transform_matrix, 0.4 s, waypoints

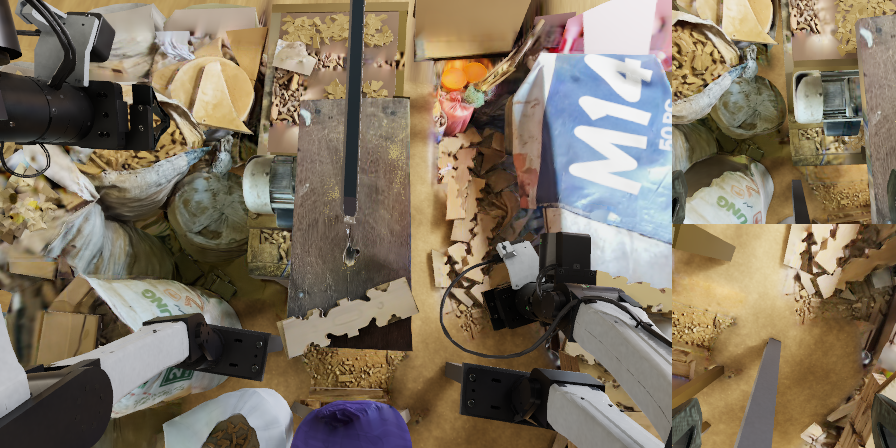R 162 -250 362, 13 9 -99, 42 -91 -2, 84. L 270 322 708, 46 3 -89, 4 -100 -1, 98. Camera 58 -2 1123, 26 11 -96, 14 -99 -7
right matrix: 0.899 0.417 0.135 0.162 0.408 -0.909 0.087 -0.250 0.159 -0.024 -0.987 0.362; gripper: 0.084
left matrix: 0.889 0.044 0.457 0.270 0.036 -0.999 0.027 0.322 0.457 -0.008 -0.889 0.708; gripper: 0.098

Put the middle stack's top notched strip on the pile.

right matrix: 0.980 -0.069 0.186 0.163 -0.068 -0.998 -0.011 -0.339 0.187 -0.002 -0.982 0.312; gripper: 0.085
left matrix: 0.888 0.044 0.457 0.270 0.036 -0.999 0.027 0.322 0.458 -0.007 -0.889 0.708
